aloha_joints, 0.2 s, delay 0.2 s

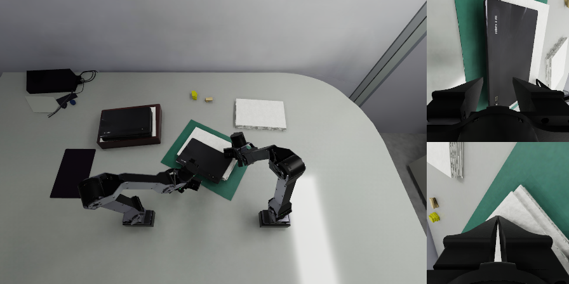R joints 29 103 37 15 11 -76, 351 -135 43, 63 13 -76, -75 -15 -65, 0. L joints -59 81 25 4 -20 67, 204 57 73, 58 -34 -74, 64 -37 67, 50. Camera -198 -16 1028, 50 -1 -86, 0 -100 1
[-1.038, 1.414, 0.435, 0.070, -0.352, 1.165, 0.57, 0.502, 1.802, 0.652, 0.253, 0.186, -1.326, 0.00]

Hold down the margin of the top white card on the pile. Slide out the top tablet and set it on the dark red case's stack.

[-1.038, 1.535, 0.328, 0.387, -0.376, 1.194, 0.56, 0.503, 1.803, 0.672, 0.204, 0.188, -1.324, 0.00]
